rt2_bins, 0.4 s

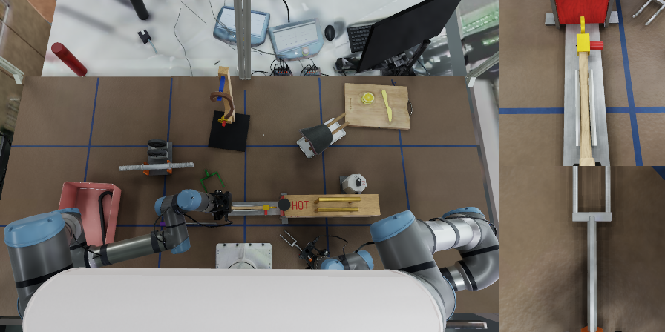R 37 -319 16, 3 3 -100, 74 -68 0, 45. L 282 79 107, 1 -38 -92, -100 0 -1, 15. Camera 146 -32 1460, 23 0 -97, -1 -100 0

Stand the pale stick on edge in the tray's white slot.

0 128 128 128 128 128 128 240 128 128 128 128 128 127 161
